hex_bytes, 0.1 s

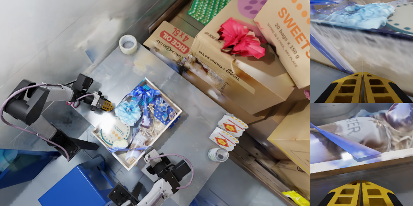R -17 963 15, -44 64 63, 80 -5 60, 0. L -221 976 240, 88 33 -33, -36 4 -93, 0. Camera 1011, 0 97 26, 100 0 0

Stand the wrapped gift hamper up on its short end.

80D8A483178E869849FFF80977C82D81D8097F3FFF
